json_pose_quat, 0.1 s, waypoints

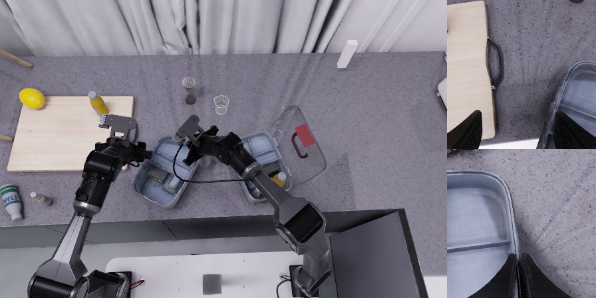R 396 55 92, 36 49 -79, 79 -61 -1, 3. L 364 216 172, 56 -4 -83, -16 -98 -7, 55. Camera -1 0 1013, 38 -5 -92, -4 -100 4
{"right": {"position": [0.396, 0.055, 0.092], "rotation": [0.147, -0.851, -0.416, -0.285], "gripper": 0.003}, "left": {"position": [0.364, 0.216, 0.172], "rotation": [0.008, -0.951, 0.089, -0.295], "gripper": 0.055}}

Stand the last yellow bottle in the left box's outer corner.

{"right": {"position": [0.395, 0.055, 0.090], "rotation": [0.139, -0.851, -0.426, -0.275], "gripper": 0.000}, "left": {"position": [0.486, 0.321, 0.173], "rotation": [0.031, -0.950, -0.025, -0.310]}}
